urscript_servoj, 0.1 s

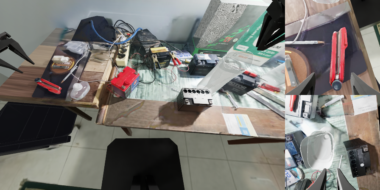R joints 30 139 -18 -105 74 -38 -62, 461 -308 259, -5 -12 -99, -94 33 1, 13. L joints 105 -66 -116 78 -40 -75 76, 490 453 141, -18 -44 -88, -93 36 1, 45. Torso joints 112. Base. Camera 217 26 414, 49 -3 -87, -1 -100 2
servoj([0.5197, 2.4327, -0.3202, -1.8383, 1.2933, -0.6682, -1.0907]) # right
rq_move(223) # right
servoj([1.8334, -1.1545, -2.0261, 1.3632, -0.6993, -1.3027, 1.3221]) # left
rq_move(141) # left
set_torso([0.112])
set_base([0.000, 0.000, 0.0000])

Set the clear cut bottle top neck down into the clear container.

halt
